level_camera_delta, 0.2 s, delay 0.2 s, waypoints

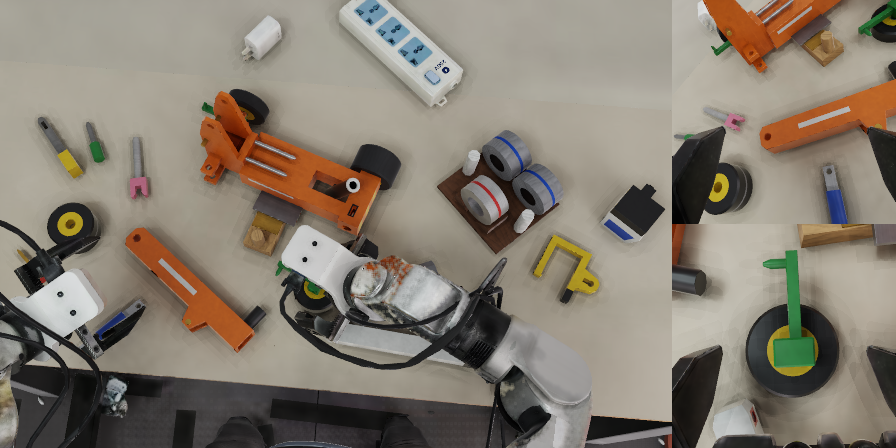R -17 906 227, -44 86 26, 49 -1 87, 82. L -229 804 210, 53 58 62, 53 35 -77, 82. Camera 935, 0 95 32, 100 0 0

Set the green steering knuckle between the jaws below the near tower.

R498510500499501499500
